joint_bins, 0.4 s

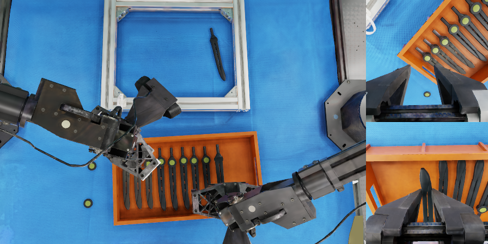R joints 29 20 11 -5 62 -62, -179 -106 51, 10 -1 -99, -7 100 -2, 12. L joints -14 6 15 3 67 -63, -84 98 127, 4 -5 -100, -68 -73 0, 30. Camera -162 16 787, 19 -4 -98, 1 -100 4

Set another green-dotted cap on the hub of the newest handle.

127 129 129 128 126 128 0 114 106 156 138 109 165 122
